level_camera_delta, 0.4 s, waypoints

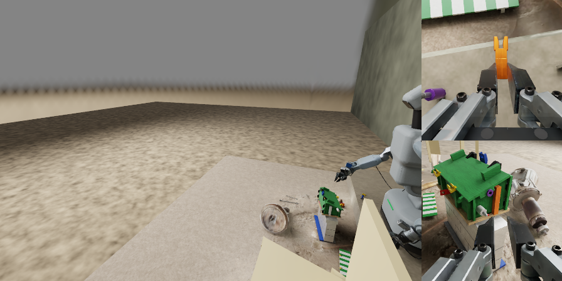R 1132 888 1740, -79 23 -56, -60 -13 79, 15. L 1106 1068 1120, -44 85 29, 58 2 81, 11. Camera 1219, 0 28 96, 100 0 0

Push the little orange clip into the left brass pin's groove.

R500500500500500500501 L481448536498531538489
